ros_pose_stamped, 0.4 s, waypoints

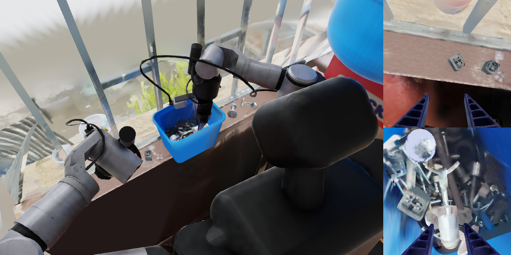R 471 -33 102, -4 24 -97, 94 -33 -11, 37. L 407 285 155, 53 0 -85, 26 -95 16, 44. Camera -90 274 884, 56 -28 -78, -45 -89 0
right_pose: {position: {x: 0.4706, y: -0.0327, z: 0.1019}, orientation: {x: -0.815, y: -0.567, z: -0.053, w: 0.107}}
right_gripper: {position: 0.0367}
left_pose: {position: {x: 0.4067, y: 0.2853, z: 0.1551}, orientation: {x: 0.950, y: 0.147, z: 0.272, w: 0.041}}
left_gripper: {position: 0.0438}

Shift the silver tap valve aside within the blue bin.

right_pose: {position: {x: 0.4700, y: -0.0308, z: 0.0969}, orientation: {x: -0.814, y: -0.568, z: -0.054, w: 0.107}}
right_gripper: {position: 0.0000}
left_pose: {position: {x: 0.4068, y: 0.2854, z: 0.1552}, orientation: {x: 0.950, y: 0.147, z: 0.272, w: 0.042}}
left_gripper: {position: 0.0431}
